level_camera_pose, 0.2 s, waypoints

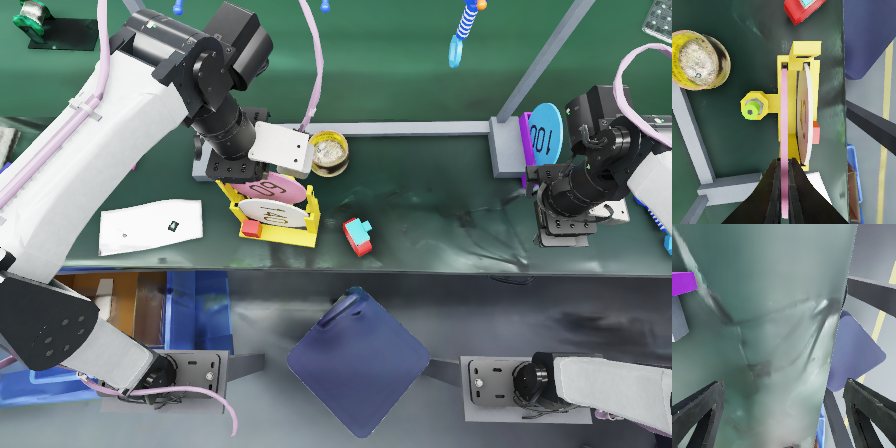R 317 595 197, 1 100 1, 1 1 -100, 75. L -119 520 247, 17 99 -3, -15 0 -99, 4. Camera 715, -1 95 30, 100 2 0
R579649299501600501501501400075 L470630312517599497485500401004

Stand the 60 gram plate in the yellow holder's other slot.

R579649299501600501501501400076 L470632312517599498485500401000
